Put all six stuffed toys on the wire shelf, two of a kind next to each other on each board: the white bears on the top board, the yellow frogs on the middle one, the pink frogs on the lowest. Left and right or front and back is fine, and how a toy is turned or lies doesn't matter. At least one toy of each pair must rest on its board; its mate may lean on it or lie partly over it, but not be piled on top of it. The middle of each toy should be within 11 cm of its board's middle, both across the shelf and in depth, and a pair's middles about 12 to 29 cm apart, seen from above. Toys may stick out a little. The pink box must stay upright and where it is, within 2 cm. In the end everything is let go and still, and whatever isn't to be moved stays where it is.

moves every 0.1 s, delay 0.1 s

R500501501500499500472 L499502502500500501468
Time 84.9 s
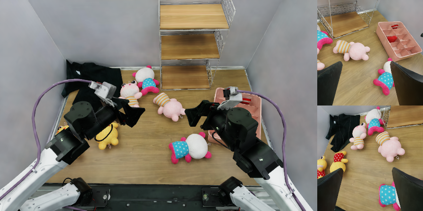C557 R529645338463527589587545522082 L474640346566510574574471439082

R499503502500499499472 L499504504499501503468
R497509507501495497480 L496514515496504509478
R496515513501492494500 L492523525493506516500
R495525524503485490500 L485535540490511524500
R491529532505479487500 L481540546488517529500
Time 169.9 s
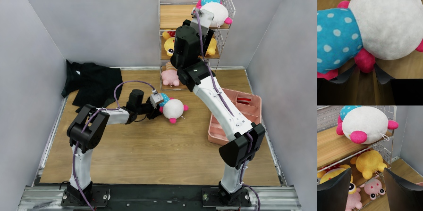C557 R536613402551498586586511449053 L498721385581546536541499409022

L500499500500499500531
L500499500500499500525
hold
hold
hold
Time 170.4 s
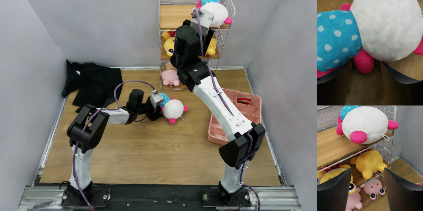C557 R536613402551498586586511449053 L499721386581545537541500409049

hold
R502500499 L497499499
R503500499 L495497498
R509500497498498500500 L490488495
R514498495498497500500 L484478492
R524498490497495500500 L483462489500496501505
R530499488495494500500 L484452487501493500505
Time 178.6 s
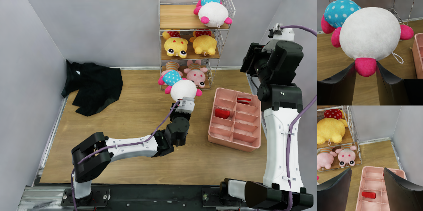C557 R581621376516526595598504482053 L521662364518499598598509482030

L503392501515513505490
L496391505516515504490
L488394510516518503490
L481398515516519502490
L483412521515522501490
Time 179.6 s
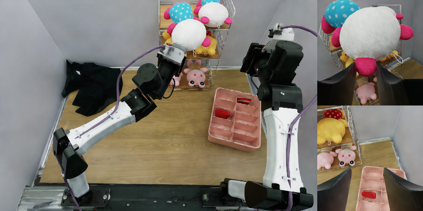C557 R581621376516526595598504482053 L514608386548470582587521456030

L506504532500510502490
L502502529500508500490
L499495524501506498490
L496489522502505497490
L495486521502504497490
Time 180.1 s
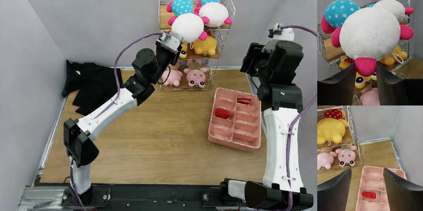C557 R581621376516526595598504482053 L514613402554474580584524451030

L495487521501504497490
L495490521501504497490
L495493520500504497490
L496494519500503498490
L497493517500503498490
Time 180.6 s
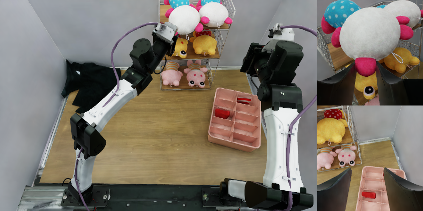C557 R581621376516526595598504482053 L512613412555473579584524451030

L497492515501503498490
L497492513501503498490
L497494511501503498490
L497495509500502498490
L498498505500502498490
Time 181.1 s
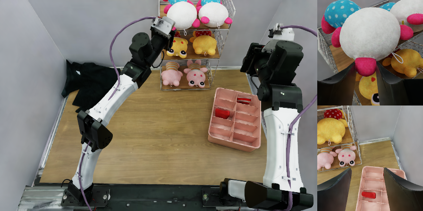C557 R581621376516526595598504482053 L510614420555472579583524450030

L499501504500502498490
L499501502500502498490
L500502501
hold
hold
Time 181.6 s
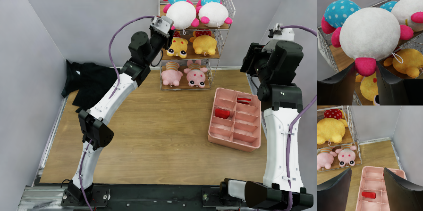C557 R581621376516526595598504482053 L510614421556472578583524449030

hold
hold
hold
hold
hold
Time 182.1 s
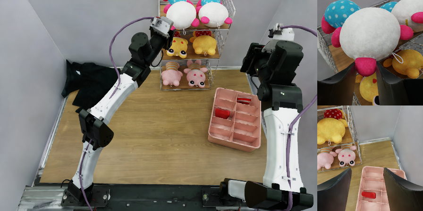C557 R581621376516526595598504482053 L510615422556471578583523449030

hold
L499499499
L499499499
L500499499500500500525
L500498499500500500525
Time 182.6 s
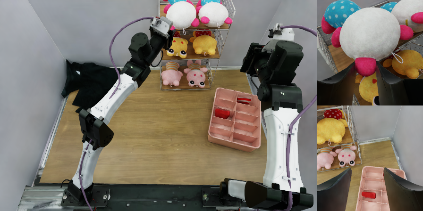C557 R581621376516526595598504482053 L510615422556471578583522449033

L499498499500500500520
L499497499
L499497499
L499497499
L499498499
L498497498
L497497496
L494496492
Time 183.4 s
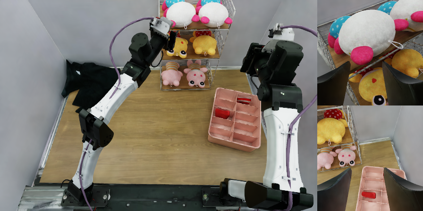C557 R581621376516526595598504482053 L511616422556472578583522448053

L490491486
L485485475
L482481467502500498500
L475475453504500497500
L470467441507499495500
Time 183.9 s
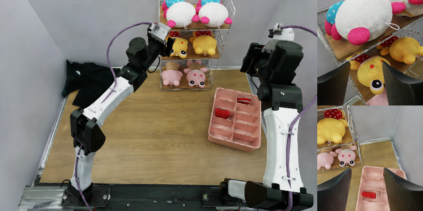C557 R581621376516526595598504482053 L506621415558480579581523447053

L467467441508499495500
L469467446509499494500
L481473464508499495500
L491486479505499496500
L500495492503499498500
